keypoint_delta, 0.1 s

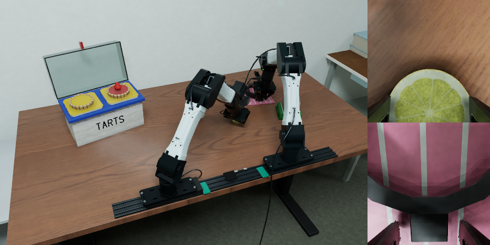R 400 898 1380, -3 98 19, 99 0 15, 48. L 265 907 1214, 33 81 49, 83 0 -56, 62. Camera 922, 0 61 79, 100 0 0

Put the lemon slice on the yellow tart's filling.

R502452499497498505497499507 L501501500493503499504503493
